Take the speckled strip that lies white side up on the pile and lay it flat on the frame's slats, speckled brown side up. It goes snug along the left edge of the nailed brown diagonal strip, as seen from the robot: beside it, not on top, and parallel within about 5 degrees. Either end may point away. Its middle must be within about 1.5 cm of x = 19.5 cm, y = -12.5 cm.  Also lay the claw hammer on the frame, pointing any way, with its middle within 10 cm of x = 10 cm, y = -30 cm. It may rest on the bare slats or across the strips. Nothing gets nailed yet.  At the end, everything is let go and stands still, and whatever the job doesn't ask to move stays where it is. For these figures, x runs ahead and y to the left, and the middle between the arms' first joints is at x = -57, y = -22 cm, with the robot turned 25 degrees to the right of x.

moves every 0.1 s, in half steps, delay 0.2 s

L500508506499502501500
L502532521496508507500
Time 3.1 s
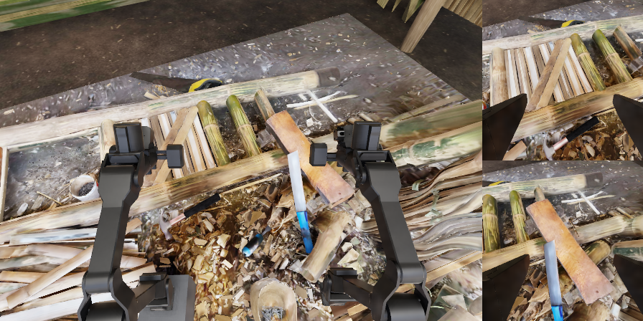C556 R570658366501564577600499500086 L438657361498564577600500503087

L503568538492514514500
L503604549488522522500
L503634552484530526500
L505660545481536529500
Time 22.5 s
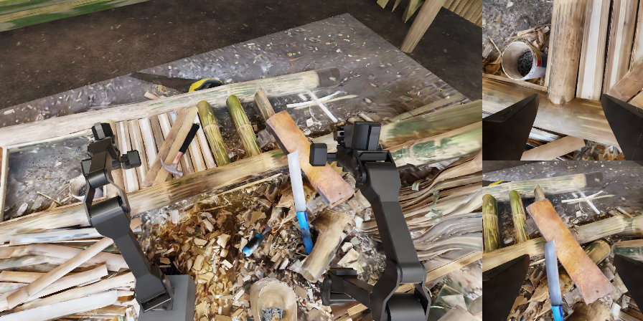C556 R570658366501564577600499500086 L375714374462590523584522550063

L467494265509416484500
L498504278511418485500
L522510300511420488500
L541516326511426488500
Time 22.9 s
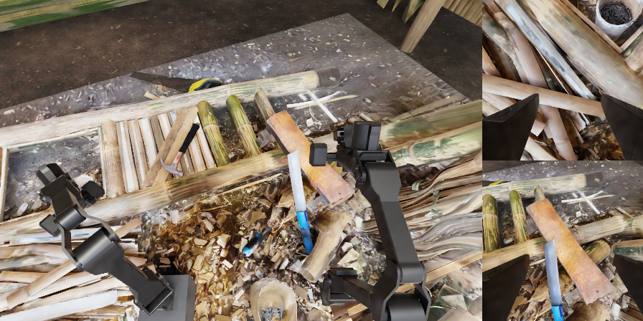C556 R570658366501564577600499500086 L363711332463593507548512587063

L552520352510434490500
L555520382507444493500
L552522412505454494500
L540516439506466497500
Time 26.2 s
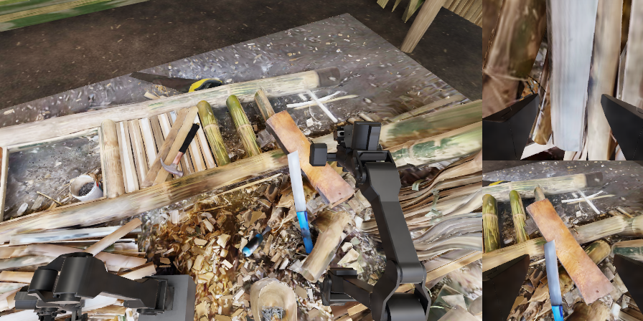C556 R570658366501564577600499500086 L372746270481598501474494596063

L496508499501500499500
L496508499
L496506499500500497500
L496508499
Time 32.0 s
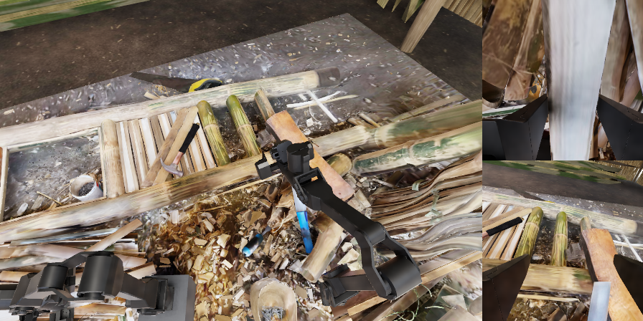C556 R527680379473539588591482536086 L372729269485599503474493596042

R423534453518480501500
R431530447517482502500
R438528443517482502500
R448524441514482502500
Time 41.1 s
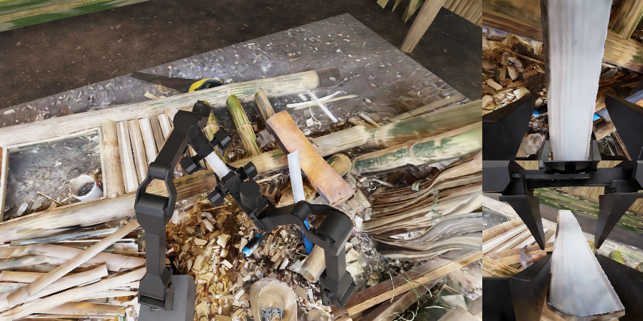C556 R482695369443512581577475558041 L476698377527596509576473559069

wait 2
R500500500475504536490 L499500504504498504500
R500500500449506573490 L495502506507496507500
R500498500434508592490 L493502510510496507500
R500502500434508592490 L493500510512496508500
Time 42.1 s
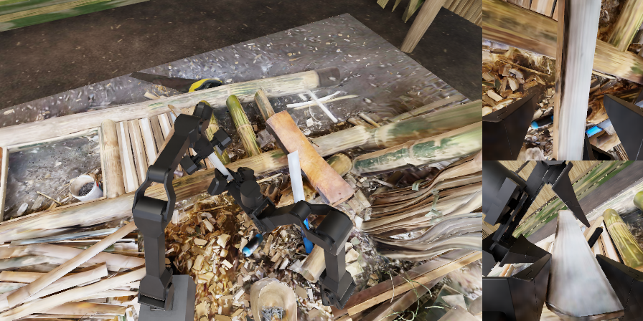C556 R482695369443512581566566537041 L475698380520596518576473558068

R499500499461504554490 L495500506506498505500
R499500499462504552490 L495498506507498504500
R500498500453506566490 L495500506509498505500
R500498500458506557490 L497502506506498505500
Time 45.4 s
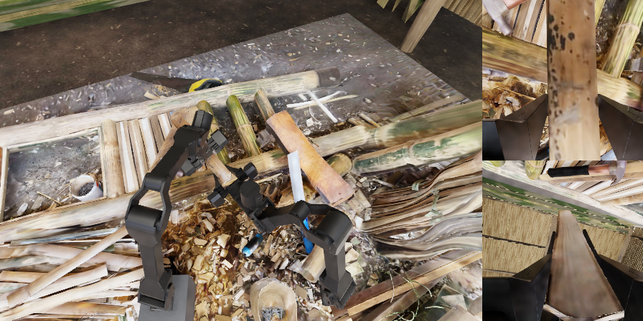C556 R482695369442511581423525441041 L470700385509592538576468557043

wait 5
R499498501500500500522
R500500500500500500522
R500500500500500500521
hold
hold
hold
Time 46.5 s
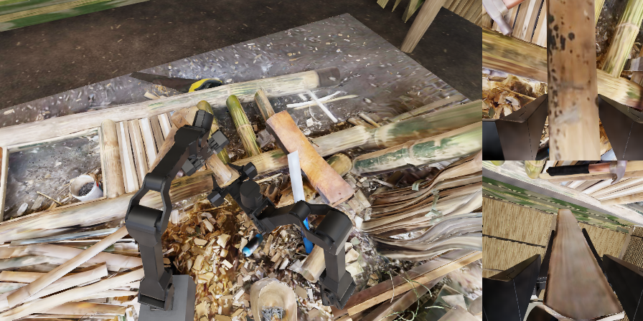C556 R482694369442511581423525441063 L471700385510592538576468557043

hold
hold
R512476484500500500512
R523452469500500500512
R530438462500500500518
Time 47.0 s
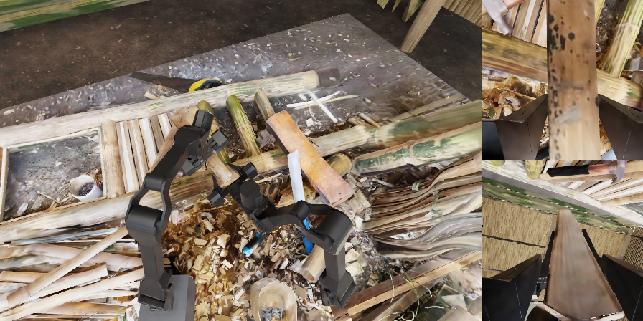C556 R482694368442511581423525441065 L471700385510592538576468557043

R530440459500500500510
R517468475500500500506
R505490491
hold
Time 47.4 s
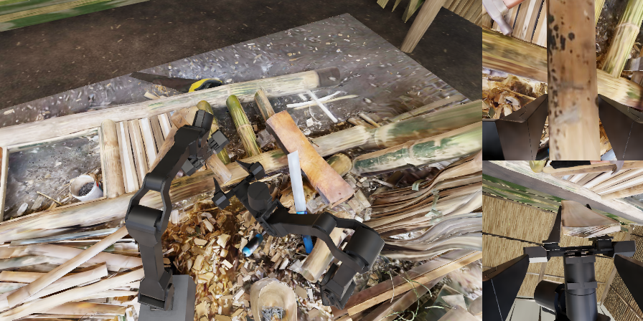C556 R487684362442511581423526441088 L471700385510592538576468557043

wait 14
L496500502
L492504509501504501490
L484508518500508503490
L474512525500512506490
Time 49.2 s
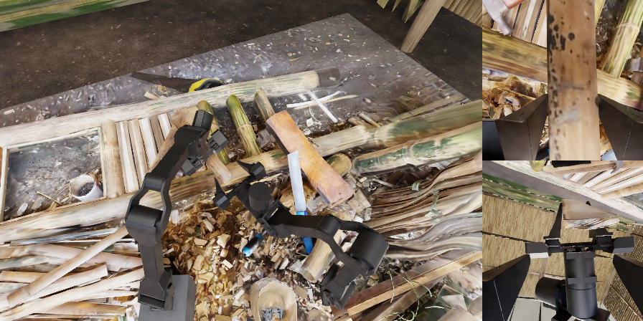C556 R488682361442511581423526441085 L470700385510592538576468557043

L464516533503516508490
L456522539503518508490
L448528545502522510490
L437528548505524513490
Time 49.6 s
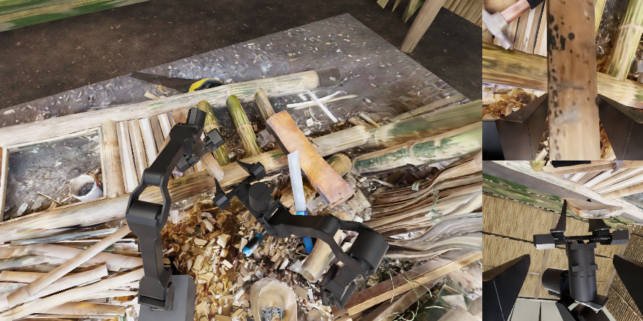C556 R488682361442511581423526441085 L465703389510592538581471551043

L431534548505526513490
L423536548505528513490
L417540546506528514490
L408542543508530515490
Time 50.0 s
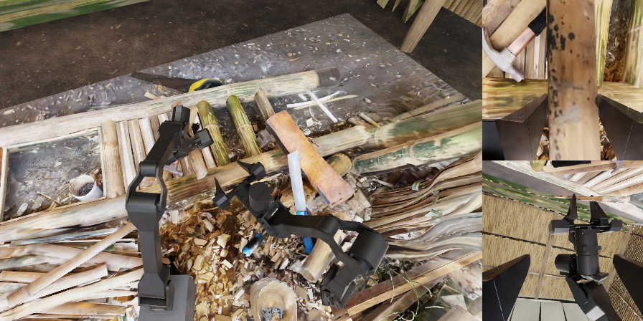C556 R488682361442511581423526441085 L451710399509592538591477534043

L404544539505530515490
L402546535505530515490
L401546531508530515490
L399546524508530515490
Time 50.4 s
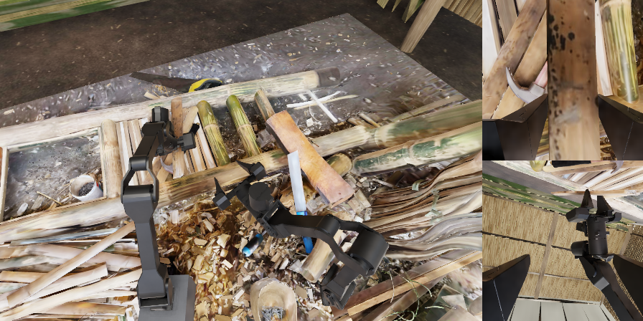C556 R488682361442511581423526441085 L433720407509591540598484513043

L402546518508528515490
L407544512508526515490
L412544506506524514490
L420538505506522514490
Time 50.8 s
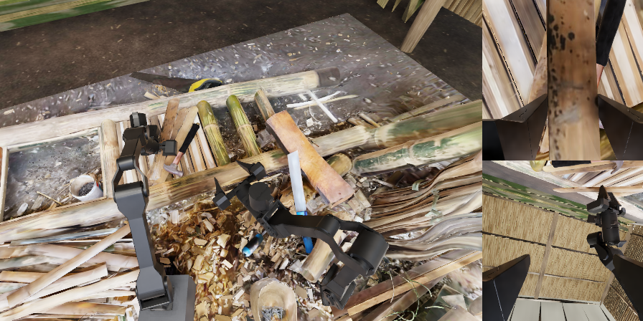C556 R488682361442511581423526441085 L413730411509590542600493493043

L428534501505520513490
L441530500503518511490
L450522498505514510490
L466516499505510507490
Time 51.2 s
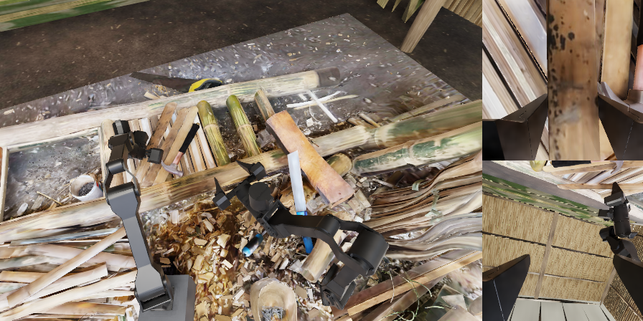C556 R488682361442511581423526441085 L399737411508590544598501480043

L480510498503506503490
L493504499
L499500501
L502496504
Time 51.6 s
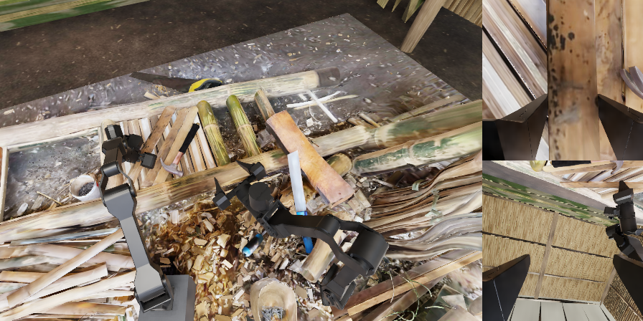C556 R488682361442511581423526441085 L391741410508589545596506472043

hold
hold
hold
hold
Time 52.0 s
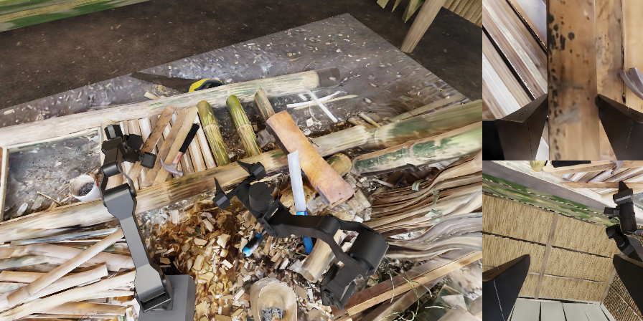C556 R488682361442511581423526441085 L391741410508589545596506472043

hold
L500504500
L500506500
L503510500
L503510500
L501508501
L503510500
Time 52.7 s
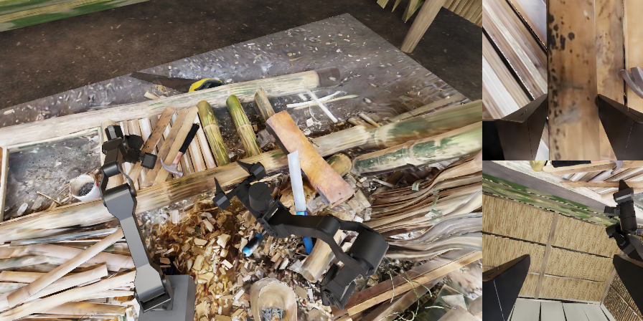C556 R488682361442511581423526441085 L391742410508589546596506472043

L501508501
L501508501
L500510500
L500506500501500499490
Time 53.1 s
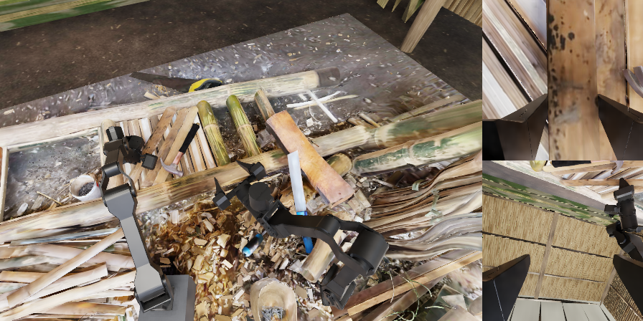C556 R488682361442511581423526441085 L392744411508589546596506472043

L500508500
L501512499
L503510500
L503510500
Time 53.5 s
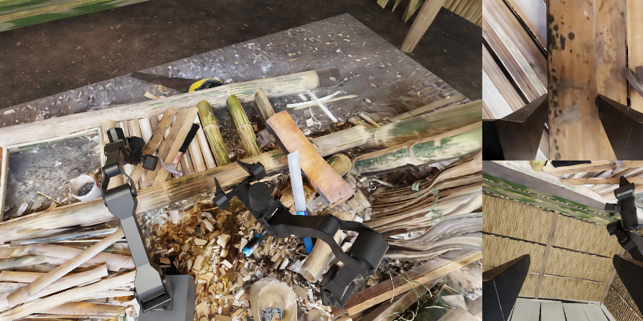C556 R488682361442511581423526441085 L392745411509588546596506472043

L503508503
L501508501503500500490
L501508501
L501510501
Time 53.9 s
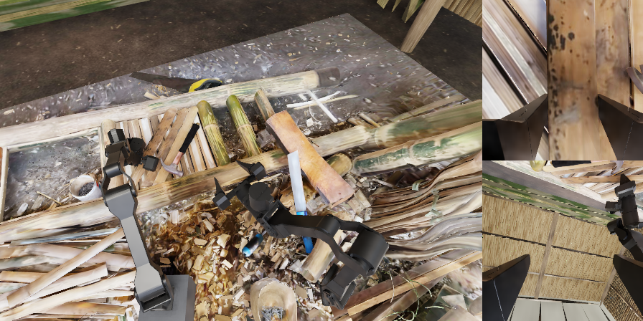C556 R488682361442511581423526441085 L392747411509588546596506472043

L497506500
L500506500
L500506500
L500510500
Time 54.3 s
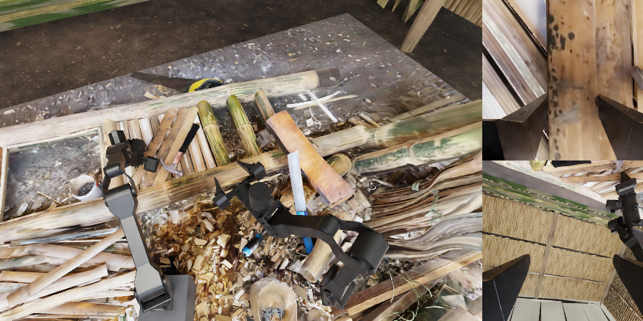C556 R488682361442511581423526441085 L392749411509588547596506472043

L500512500
L501506501
L501506501
L501508501
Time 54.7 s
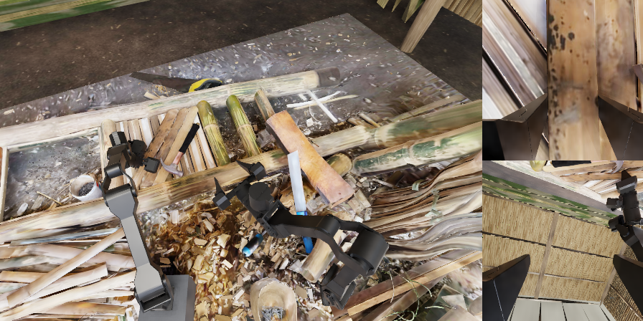C556 R488682361442511581423526441085 L392750411509588547596506472043

L501508501
L500510500
L500500500
L500500500
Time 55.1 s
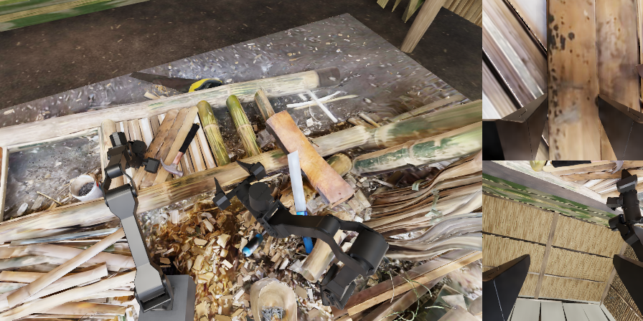C556 R488682361442511581423526441085 L392751411509588547596506472043

hold
hold
hold
hold
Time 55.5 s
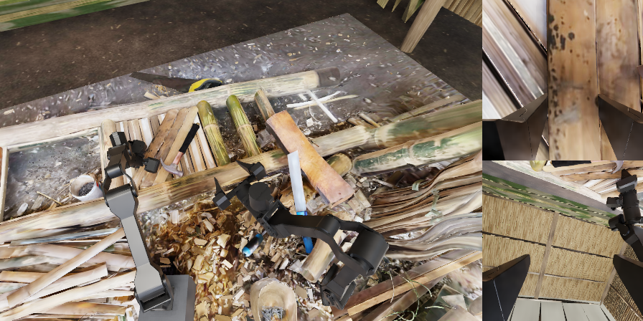C556 R487682361442511581423526441085 L392751412509588547596506472043

L500500500500500500514
L501500501500500500511
L498468496501500501513
L497442489
L499420483500500500514
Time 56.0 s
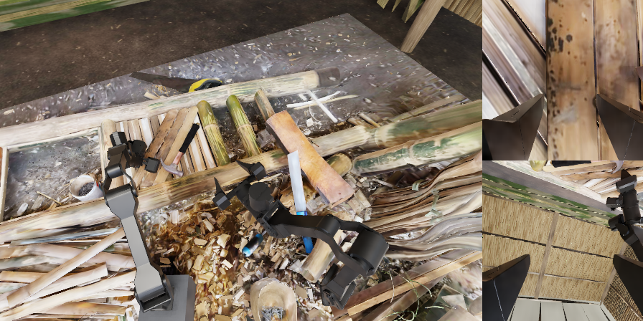C556 R487682361442511581423526441085 L392750411509588547596506472053

L496412480500500500514
L498412473499500499524
L497408470499500499515
L501444482501500499509
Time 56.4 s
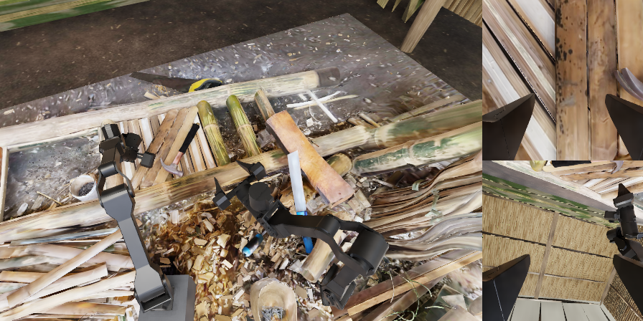C556 R487682361442511581423526441085 L391735409508587548596506472074

L500482494
L501504499
L504504498
hold
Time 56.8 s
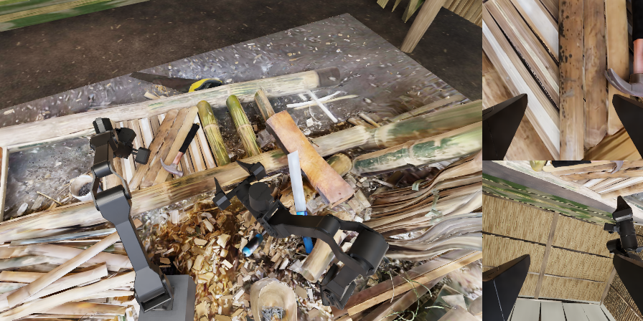C556 R487682361442511581423526441085 L390725406508587549596506473086

hold
hold
hold
hold
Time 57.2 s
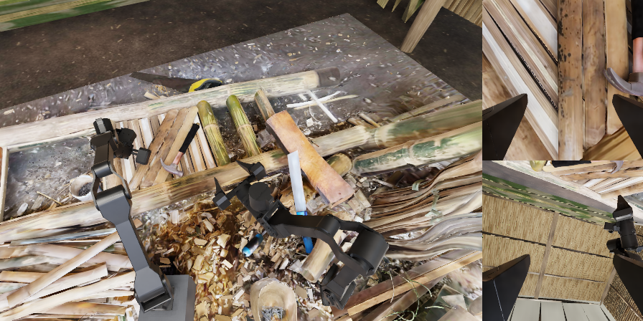C556 R487682361442511581423526441085 L391725406508587548596506473086

hold
hold
hold
hold
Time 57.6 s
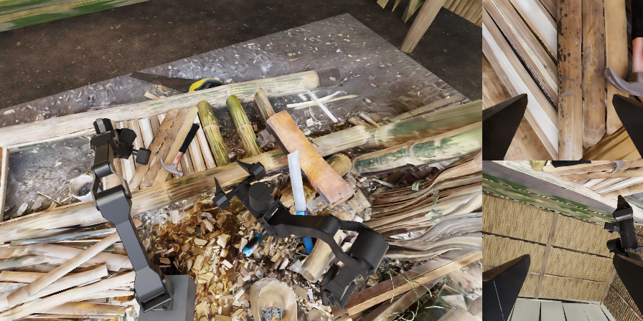C556 R487682361442511581423526441085 L391725406508587548596506473086

hold
hold
hold
hold
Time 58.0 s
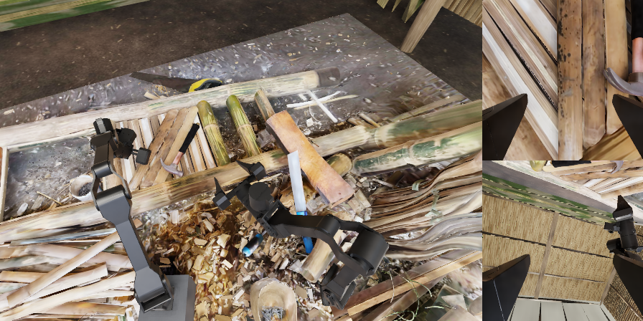C556 R487682361442511581423526441085 L391725406508587548596506473086

hold
hold
hold
hold
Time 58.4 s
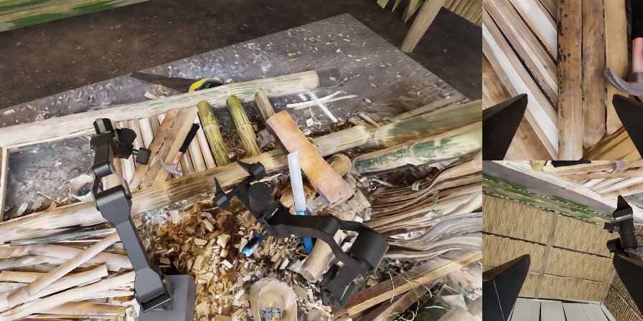C556 R487682361442511581423526441085 L391725406508587548596506473086

done
